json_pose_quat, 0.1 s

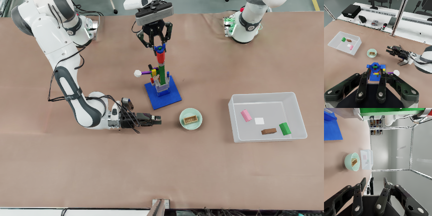R 619 6 179, 2 100 2, 0 -2 100, 58. L 398 14 393, 47 20 -86, 39 -92 0, 31. Camera 871 50 1022, -35 -4 -94, 0 100 -4
{"right": {"position": [0.619, 0.006, 0.179], "rotation": [0.008, 0.008, 0.701, 0.713], "gripper": 0.058}, "left": {"position": [0.398, 0.014, 0.393], "rotation": [0.053, -0.946, -0.190, -0.259], "gripper": 0.031}}

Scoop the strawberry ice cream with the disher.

{"left": {"position": [0.397, 0.015, 0.409], "rotation": [0.045, -0.949, -0.183, -0.254], "gripper": 0.000}}
